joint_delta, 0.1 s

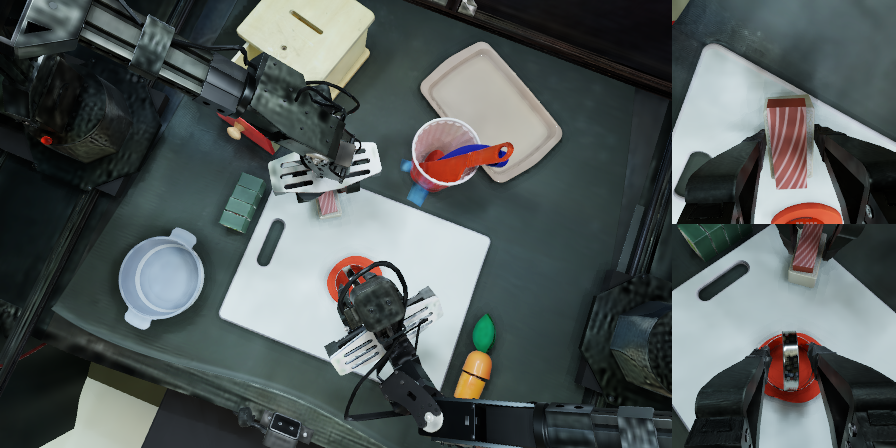R joints 28 16 23 -65 51 113, -81 -16 84, 48 58 -66, 77 -63 0, 25. L joints 7 18 18 0 53 -117, 40 79 30, 1 0 -100, 55 -83 0, 35. Camera -100 15 697, 14 4 -99, 37 -93 1

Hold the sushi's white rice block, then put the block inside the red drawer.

R495489496511503474501 L500490494500515500465
